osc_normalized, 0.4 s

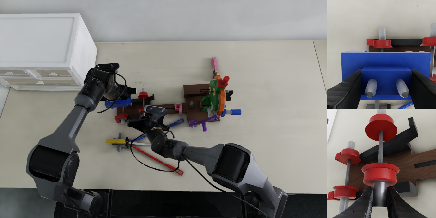R 316 127 80, 68 39 -62, 3 -86 -51, 15. L 367 219 171, 24 2 -97, 7 -100 0, 48. Camera -11 4 989, 37 5 -93, 2 -100 -4

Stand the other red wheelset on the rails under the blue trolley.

[-0.005, 0.012, -0.047, 0.000, 0.000, 0.000, 1.00, 0.000, 0.000, 0.000, 0.000, 0.000, 0.000, 0.91]
